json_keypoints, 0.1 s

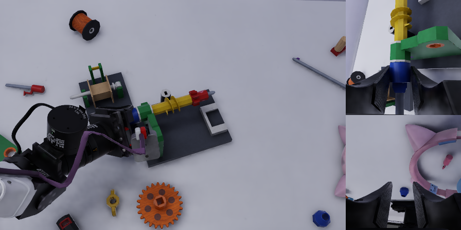R 311 -405 95, 2 18 -98, -37 -91 -17, 32. L 326 58 87, 60 -71 -36, -70 -25 -67, 30. Camera 3 12 706, 47 -5 -88, -1 -100 5
{"right": {"points": [308.8, -425.9, 213.5, 320.4, -381.3, 99.8, 301.1, -428.6, 91.0]}, "left": {"points": [254.1, 143.1, 130.7, 308.5, 51.4, 70.3, 343.5, 63.7, 103.7]}}

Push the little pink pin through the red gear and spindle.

{"right": {"points": [292.5, -455.5, 213.0, 299.2, -422.4, 94.9, 286.6, -472.7, 91.6]}, "left": {"points": [253.9, 143.6, 128.6, 320.2, 56.3, 78.9, 333.7, 60.8, 92.9]}}
